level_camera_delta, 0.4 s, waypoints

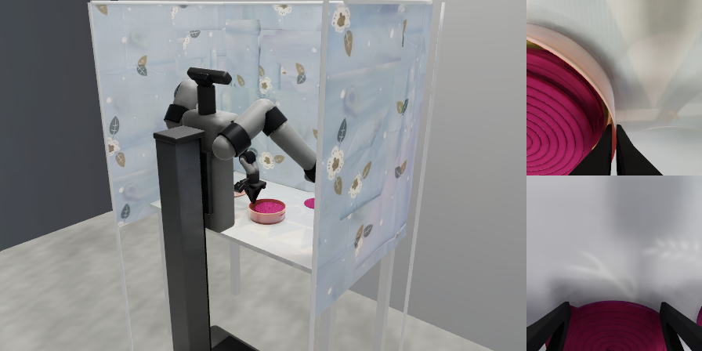R 355 836 1732, 0 100 -1, -9 1 100, 71. L -43 795 1853, 1 100 0, -76 1 65, 3. Camera 852, 0 34 94, 100 0 0

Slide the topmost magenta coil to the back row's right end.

R500503498499501501501 L501500497500500500497
